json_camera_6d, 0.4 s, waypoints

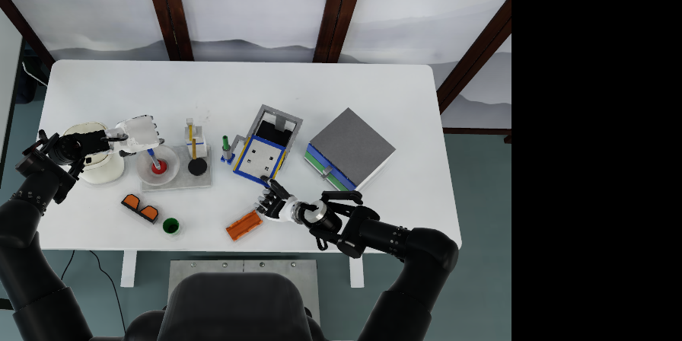R 15 19 1130, -38 -86 35, -3 39 92, 5, tips -54 131 174, -62 164 192, -61 125 142, -81 131 131, -100 135 121. L -289 -60 1113, -1 36 93, 92 -37 15, 61, tips 43 98 194, 50 184 206, 49 121 147, 71 121 140, 92 120 134. Camera 1165, 1 -36 -93
{"right": {"position": [0.015, 0.019, 1.130], "rotation": [0.926, -0.337, 0.170, -0.026, 0.392, 0.920], "gripper": 0.005, "thumb": [-0.054, 0.131, 0.174], "index": [-0.062, 0.164, 0.192], "middle": [-0.061, 0.125, 0.142], "ring": [-0.081, 0.131, 0.131], "little": [-0.100, 0.135, 0.121]}, "left": {"position": [-0.289, -0.060, 1.113], "rotation": [-0.402, -0.854, 0.331, 0.916, -0.372, 0.151], "gripper": 0.061, "thumb": [0.043, 0.098, 0.194], "index": [0.050, 0.184, 0.206], "middle": [0.049, 0.121, 0.147], "ring": [0.071, 0.121, 0.140], "little": [0.092, 0.120, 0.134]}}

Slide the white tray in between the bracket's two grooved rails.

{"right": {"position": [0.028, -0.006, 1.141], "rotation": [0.926, -0.340, 0.165, -0.021, 0.388, 0.921], "gripper": 0.000, "thumb": [-0.054, 0.131, 0.174], "index": [-0.062, 0.164, 0.192], "middle": [-0.061, 0.125, 0.142], "ring": [-0.081, 0.131, 0.131], "little": [-0.100, 0.135, 0.121]}, "left": {"position": [-0.289, -0.060, 1.113], "rotation": [-0.402, -0.854, 0.331, 0.916, -0.373, 0.150], "gripper": 0.066, "thumb": [0.043, 0.098, 0.194], "index": [0.050, 0.183, 0.206], "middle": [0.049, 0.121, 0.147], "ring": [0.071, 0.121, 0.140], "little": [0.092, 0.120, 0.134]}}
